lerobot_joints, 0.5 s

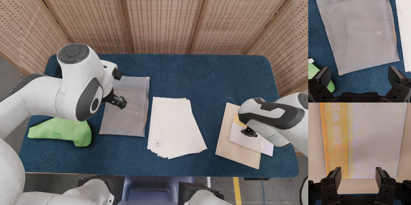R joints -28 5 1 -152 9 156 26, 372 -434 71, 1 7 -100, -96 27 1, 52. L joints -1 -26 -9 -154 -5 129 -37, 374 184 231, 1 0 -100, -24 -97 0, 85. Camera 154 -17 858, 36 4 -93, 9 -100 -1
{"right_j1.pos": -27.5, "right_j2.pos": 4.6, "right_j3.pos": 1.2, "right_j4.pos": -152.4, "right_j5.pos": 8.6, "right_j6.pos": 155.7, "right_j7.pos": 26.0, "right_grip.pos": 61, "left_j1.pos": -0.9, "left_j2.pos": -25.7, "left_j3.pos": -9.0, "left_j4.pos": -154.2, "left_j5.pos": -5.3, "left_j6.pos": 129.1, "left_j7.pos": -37.3, "left_grip.pos": 100}

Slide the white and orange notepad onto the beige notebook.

{"right_j1.pos": -32.9, "right_j2.pos": 6.2, "right_j3.pos": -4.7, "right_j4.pos": -148.7, "right_j5.pos": 4.5, "right_j6.pos": 153.8, "right_j7.pos": 17.7, "right_grip.pos": 61, "left_j1.pos": -0.8, "left_j2.pos": -24.6, "left_j3.pos": -9.1, "left_j4.pos": -153.6, "left_j5.pos": -5.3, "left_j6.pos": 129.2, "left_j7.pos": -37.5, "left_grip.pos": 100}
